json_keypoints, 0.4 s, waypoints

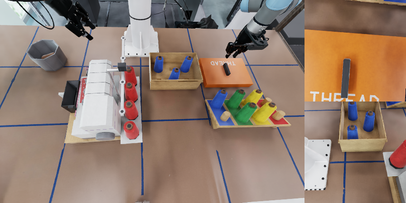R 264 -216 302, 0 49 -87, 100 -2 -1, 70. L 263 540 153, -2 -2 -100, 6 -100 2, 46. Camera 801 6 705, -41 7 -91, 6 100 5
{"right": {"points": [263.7, -275.7, 406.3, 219.4, -215.5, 302.3, 309.2, -217.4, 301.7]}, "left": {"points": [265.2, 542.5, 272.7, 265.4, 507.1, 153.4, 261.3, 573.0, 152.1]}}

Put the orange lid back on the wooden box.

{"right": {"points": [263.7, -275.6, 406.6, 219.3, -215.4, 302.5, 309.1, -217.5, 301.8]}, "left": {"points": [250.3, 570.9, 267.6, 250.2, 537.8, 147.6, 251.5, 603.7, 147.5]}}
